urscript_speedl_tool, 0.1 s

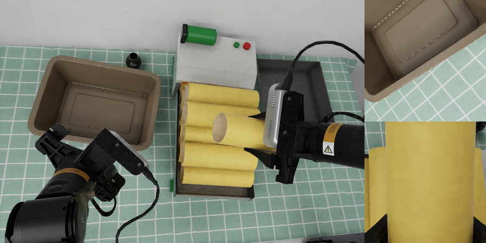R 207 426 134, -44 83 33, 7 -33 94, 53. L -91 499 103, -3 85 53, 74 37 -56, 100. Camera 733, 16 93 33, 99 -17 0

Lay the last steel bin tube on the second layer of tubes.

speedl(in_tool([0.002, -0.035, 0.107, 0.08, -0.27, 0.00]), a=5) # right
rq_move(148) # right
speedl(in_tool([0.000, 0.000, 0.000, 0.00, 0.00, 0.00]), a=5) # left
rq_move(0) # left
